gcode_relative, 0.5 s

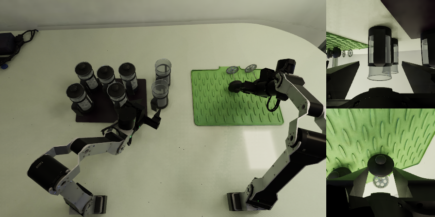R 437 -354 94, 44 30 -85, 4 94 35, 47. L 368 59 104, 78 -47 -42, 52 86 0, 87. Camera -4 6 867, 42 0 -91, -2 -100 -1

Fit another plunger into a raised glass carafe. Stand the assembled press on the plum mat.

T1 G91 G1 X10.3 Y6.4 Z-18.9 A-0.1 B0.1 C0.0 S48.5
T2 G91 G1 X25.0 Y-14.7 Z-14.3 A0.0 B0.0 C0.0 S87.7
